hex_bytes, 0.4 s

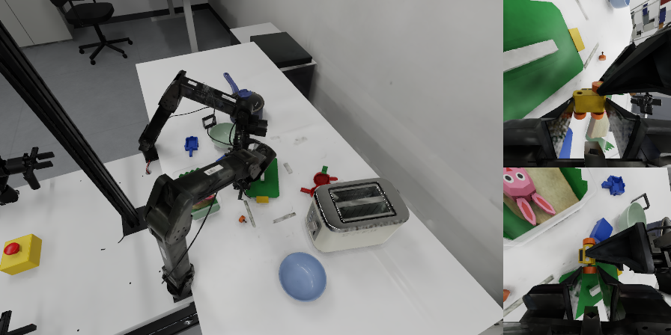R -37 714 546, -20 81 56, 20 -52 83, 24. L -57 734 574, -14 65 -74, -39 -73 -57, 54. Camera 798, 0 78 63, 100 0 0

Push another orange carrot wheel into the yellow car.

82E7FA8238037FF802FFF7FA8008017FD7FA7FFD84
